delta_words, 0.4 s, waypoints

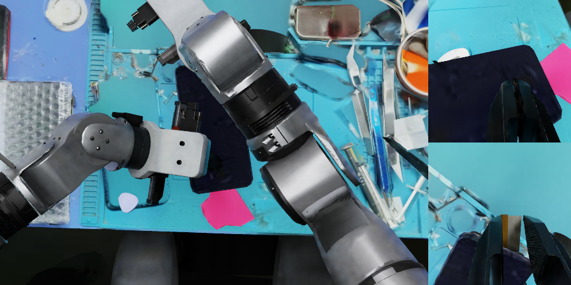R -35 688 179, -14 95 29, 79 -7 60, 18. L -11 690 24, 77 62 -12, -15 -1 -99, 0. Camera 715, -2 100 7, 100 2 0

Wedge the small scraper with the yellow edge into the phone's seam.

R right 3 down 6 near 6 tipnear 2 tipright 1 close 13 L left 3 down 4 ccw 1 tipleft 1
